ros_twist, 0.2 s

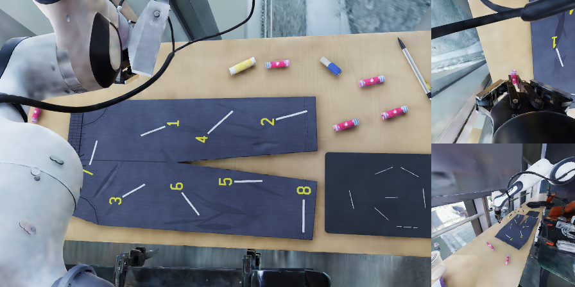R 767 135 42, 3 0 -100, -98 19 -3, 13. Camera 454 -191 850, 17 18 -97, 5 -98 -17

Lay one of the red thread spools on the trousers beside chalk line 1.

twist: {linear: {x: -0.010, y: -0.001, z: 0.008}, angular: {x: 0.00, y: 0.01, z: 0.03}}
gripper: {position: 0.000}
